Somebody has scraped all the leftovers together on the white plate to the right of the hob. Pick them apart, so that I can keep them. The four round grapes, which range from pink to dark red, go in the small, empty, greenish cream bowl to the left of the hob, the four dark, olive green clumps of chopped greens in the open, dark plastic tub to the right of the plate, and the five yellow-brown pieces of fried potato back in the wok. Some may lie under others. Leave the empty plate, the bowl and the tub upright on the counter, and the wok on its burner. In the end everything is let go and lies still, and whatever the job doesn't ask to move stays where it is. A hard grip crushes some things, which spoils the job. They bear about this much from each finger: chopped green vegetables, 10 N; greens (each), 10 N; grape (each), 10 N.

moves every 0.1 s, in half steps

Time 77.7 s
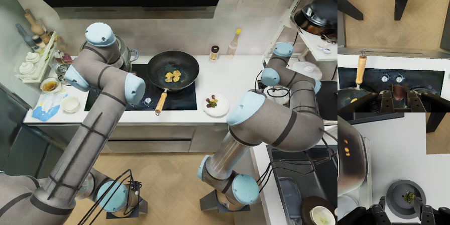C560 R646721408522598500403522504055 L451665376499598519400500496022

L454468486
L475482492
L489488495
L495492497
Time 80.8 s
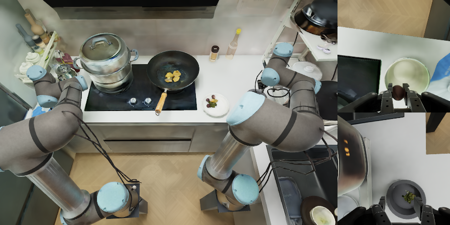C560 R646721408522598500403522504055 L348741409499598520401502488022

L453542480
L474524487
L487514493
L493508494
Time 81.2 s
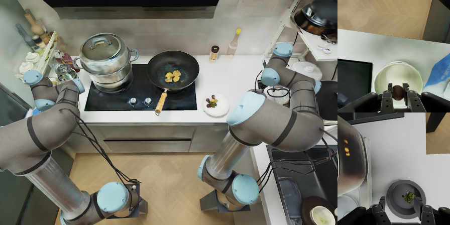C560 R646721408522598500403522504055 L344745408500598521401502488022

L497506497
hold
hold
hold
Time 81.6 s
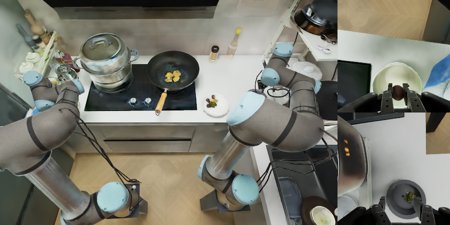C560 R646721408522598500403522504055 L343745407500598521401502488022

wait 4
L499508506
L495518511
L490528516
L487536519
L486540521
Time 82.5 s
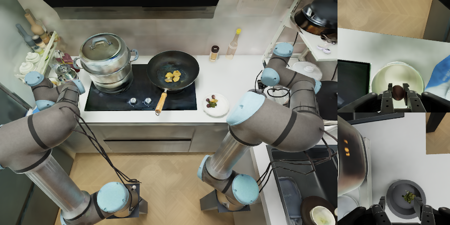C560 R646721408522598500403522504055 L343748409500598521401502488022

L487536519
L487536519
L484538521
L484540521
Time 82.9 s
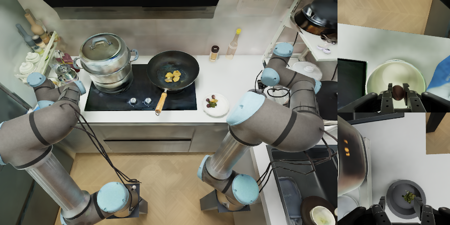C560 R646721408522598500403522504055 L342753411500598521401502488022

L484540523
L484542523
L485536519
L488532516
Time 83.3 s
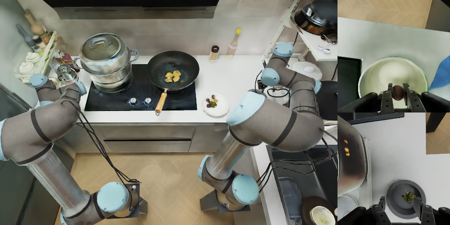C560 R646721408522598500403522504055 L340758414500598521401502488022

L491528510
L494522507500500502511
L495518505500500502511
L495510503500500502511
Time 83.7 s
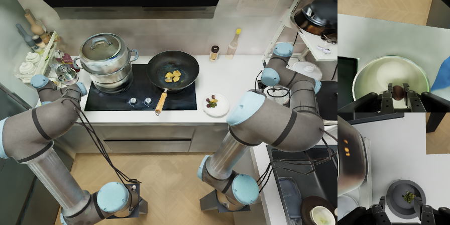C560 R646721408522598500403522504055 L340760414499598521401502488024

L497504503500500500511
L498456493500500500507
L498410483
L523376475
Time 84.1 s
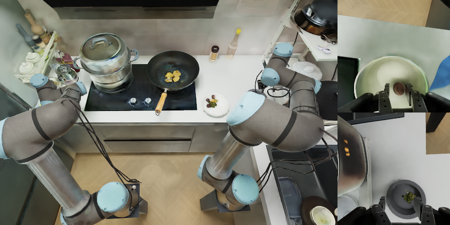C560 R646721408522598500403522504055 L340757414499598520401502488033

L544354474
L582360467500500500509
L616372463498500500509
L640382459496502501509
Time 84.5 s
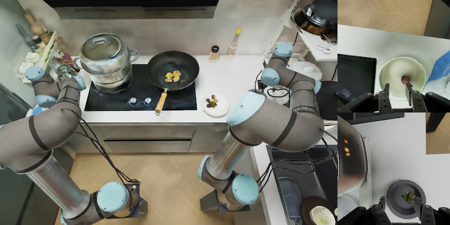C560 R646721408522598500403522504055 L348740410499598520401502488035

L614414467496502501509
L620416464494502500505
L627416464494502500500
L640408459494502500500
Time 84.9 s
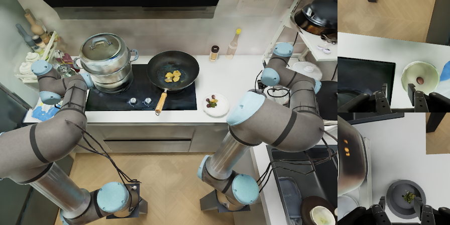C560 R646721408522598500403522504055 L363729406499598518401502489042

L653402456494502500500
L620422466
L622422465494502500500
L627418464494502500500
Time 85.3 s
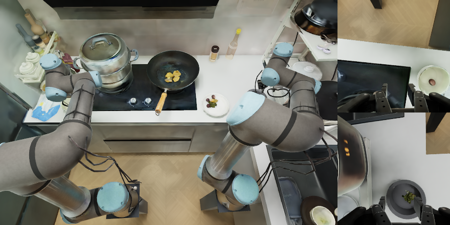C560 R646721408522598500403522504055 L380719402499599515401501489042

L640410459494504500500
L653402456494504500500
L620424464
L622422465494502499500
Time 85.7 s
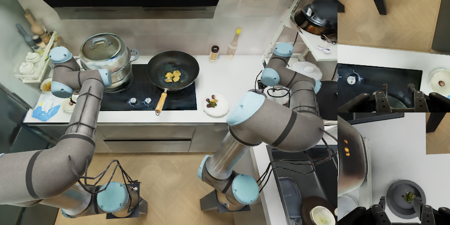C560 R646721408522598500403522504055 L397708397500599512400501491042

L627418464
L640410461494502500500
L653400458494502500500
L620420466
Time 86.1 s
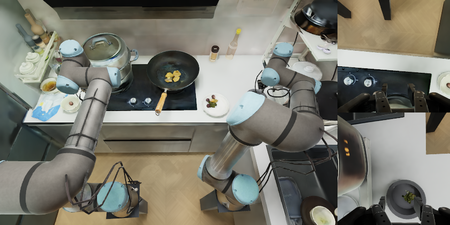C560 R646721408522598500403522504055 L413698393500600510400501491042

L622418465496502501500
L627416464496502501500
L640408461494504500500
L653400458494504500500
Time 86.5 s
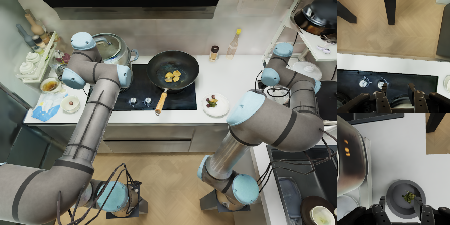C560 R646721408522598500403522504055 L428689389500600507400500492042

L619422468
L622418465496502499500
L627416464494502499500
L642408461494502499500
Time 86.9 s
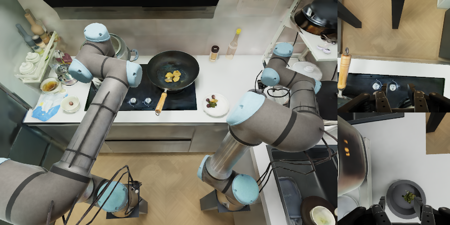C560 R646721408522598500403522504055 L444679384500600505400500494042

L653400458494502500500
L622420467
L624418465496502501500
L629418464494502500500
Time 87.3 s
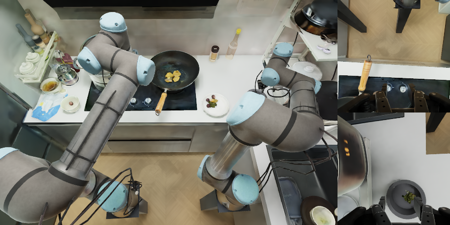C560 R646721408522598500403522504055 L460668380500600502400500495042

L642410461494502500500
L613428468
L580448477
L547470487
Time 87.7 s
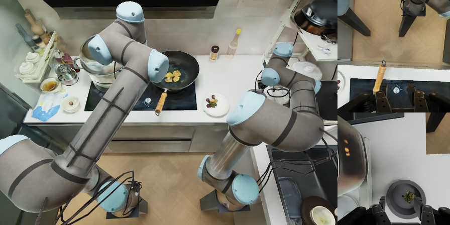C560 R646721408522598500403522504055 L474659376499600500400499495042

L524484494
L511494499
hold
L493504502
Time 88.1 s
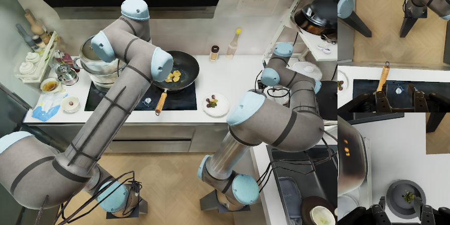C560 R646721408522598500403522504055 L477657375499600500400499495042

L491506504
L491506504
L491506502
L494504500
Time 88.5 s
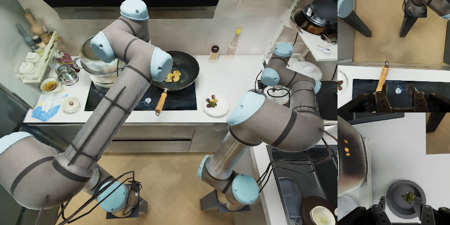C560 R646721408522598500403522504055 L477658376500600500400500495042

hold
hold
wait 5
L510502509
L535510533
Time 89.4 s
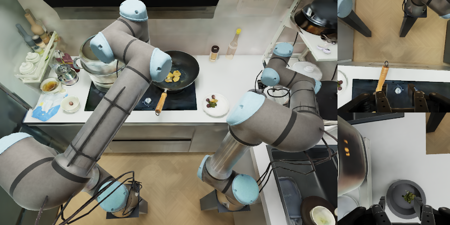C560 R646721408522598500403522504055 L477658376499600500400499495042

L574530568
L621554609
L672586646
L646576623
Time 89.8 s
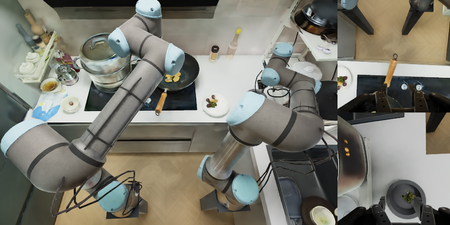C560 R646721408522598500403522504055 L489663387499600500400499495042

L681606640
L713640652
L675620624
L710658635
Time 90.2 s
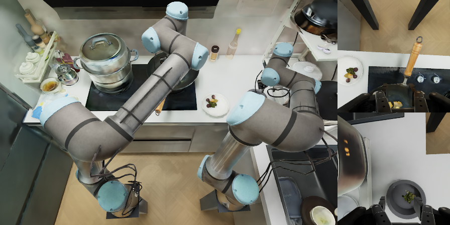C560 R646721408522598500403522504055 L511677403499600500400499495042

L657624597
L690666605
L646632578
L680678586
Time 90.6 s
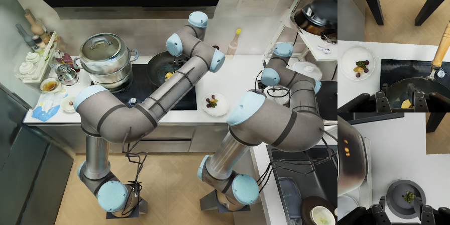C560 R646721408522598500403522504055 L532694416499600500400499495042

L637640563
L667684566
L684718563
L651682548
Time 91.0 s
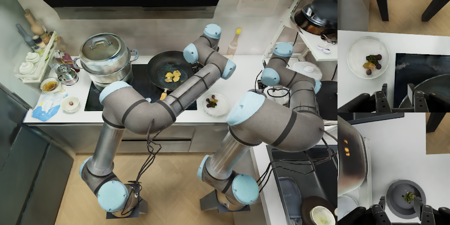C560 R646721408522598500403522504055 L552714424499600500400499495042

L655702541
L643700532
L628692524
L603660516
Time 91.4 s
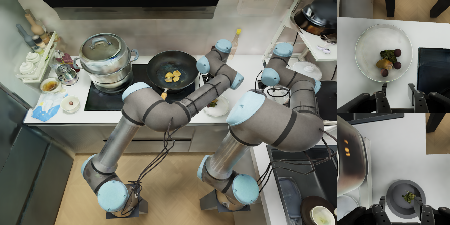C560 R646721408522598500403522504055 L569738428499600500400499495042

L568612509
L540568504
L520538503
L510520502
